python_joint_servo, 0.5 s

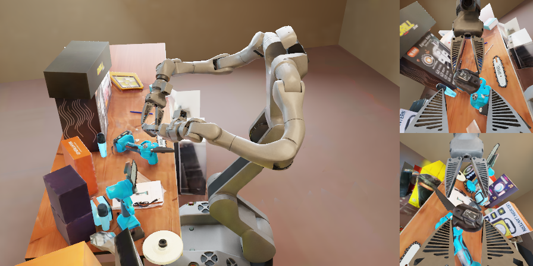R joints -50 -38 -33 -89 2 11 62, 339 34 178, 22 85 -47, 77 14 62, 66. L joints 83 64 5 -121 -12 10 -44, 312 120 189, 54 -68 -50, -77 -17 -61, 96. Base. Camera 172 1645 1228, -3 -82 -56, -100 4 0
right.servo_j([-0.867, -0.659, -0.570, -1.558, 0.034, 0.189, 1.080])
right.gripper.move(0.066)
left.servo_j([1.448, 1.113, 0.096, -2.105, -0.217, 0.175, -0.762])
left.gripper.move(0.096)
base.move(0.000, 0.000, 0.000)

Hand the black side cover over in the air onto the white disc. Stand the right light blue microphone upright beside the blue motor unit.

right.servo_j([-0.831, -0.667, -0.644, -1.586, 0.042, 0.154, 1.032])
right.gripper.move(0.049)
left.servo_j([1.357, 1.083, 0.193, -2.080, -0.173, 0.180, -0.774])
left.gripper.move(0.097)
